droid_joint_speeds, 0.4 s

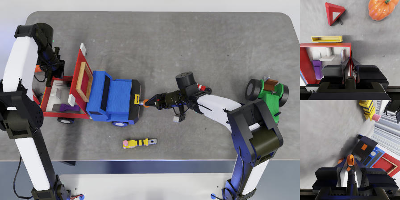R joints 24 110 58 4 -50 -162, 340 -9 61, 6 86 -50, -45 47 76, 21. L joints 4 128 122 -81 0 -82, 441 338 101, 0 0 -100, 100 -6 0, 4. Camera 9 -5 835, 41 -1 -91, -1 -100 1

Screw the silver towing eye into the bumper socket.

[0.00, 0.00, 0.00, 0.02, -0.01, 1.55, 0.80, 0.00, 0.00, 0.00, 0.00, 0.00, 0.00, 1.00]
